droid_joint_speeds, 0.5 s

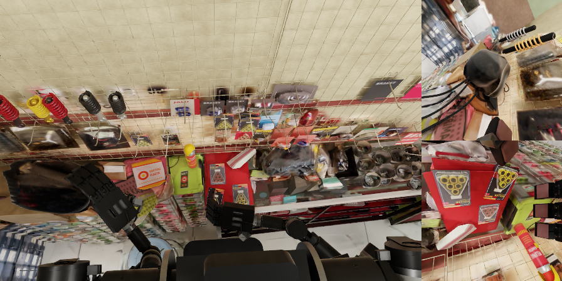R joints 108 -81 -136 -90 -86 -33 63, 303 -5 98, -20 57 -80, 84 52 17, 79, tips -28 90 164, -8 171 195, -13 196 172, -11 215 143. L joints 82 73 140 109 100 -84 125, 358 482 294, 94 1 -35, -11 -94 -33, 122, tips -34 -91 164, 69 -223 214, 64 -249 188, 62 -267 155. Camera 50 59 1447, 41 -1 -91, -5 -100 -1

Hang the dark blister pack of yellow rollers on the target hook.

[0.17, -0.06, -0.04, 0.30, 0.32, -0.12, -0.29, 0.33, 0.000, 0.000, 0.000, 0.000, 0.000, 0.000, 0.000, 0.000, 0.000, 0.000, 0.000, 0.000, 0.00, 0.00, 0.00, 0.00, 0.00, 0.00, 0.00, 0.00, 0.000, 0.000, 0.000, 0.000, 0.000, 0.000, 0.000, 0.000, 0.000, 0.000, 0.000, 0.000]
